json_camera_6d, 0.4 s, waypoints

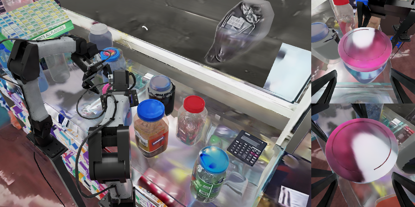R -155 -9 967, -21 3 98, 96 -19 22, 98. L -226 -83 1029, 70 71 0, -58 57 -58, 98. Camera 852, 0 -72 -69
{"right": {"position": [-0.155, -0.009, 0.967], "rotation": [-0.192, -0.981, -0.008, 0.958, -0.189, 0.216], "gripper": 0.098}, "left": {"position": [-0.226, -0.083, 1.029], "rotation": [0.410, -0.404, -0.817, -0.584, 0.572, -0.576], "gripper": 0.098}}

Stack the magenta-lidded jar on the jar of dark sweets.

{"right": {"position": [-0.159, -0.024, 0.964], "rotation": [-0.195, -0.980, -0.033, 0.956, -0.197, 0.218], "gripper": 0.098}, "left": {"position": [-0.214, -0.073, 1.019], "rotation": [0.427, -0.424, -0.799, -0.583, 0.546, -0.601], "gripper": 0.098}}
